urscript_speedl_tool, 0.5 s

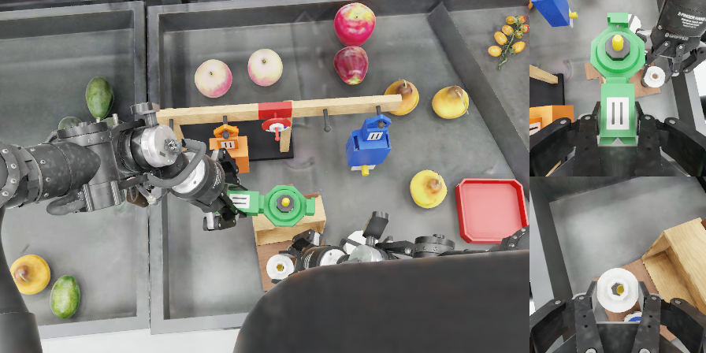R 32 975 152, -51 85 13, 25 0 97, 52. L -44 839 244, 43 90 -1, -3 0 -100, 39. Camera 1053, 0 94 33, 100 0 0

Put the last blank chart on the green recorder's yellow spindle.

speedl(in_tool([0.063, 0.031, -0.215, 0.07, 0.25, 0.08]), a=5) # right
rq_move(123) # right
speedl(in_tool([0.000, 0.000, 0.000, 0.00, 0.00, 0.00]), a=5) # left
rq_move(255) # left
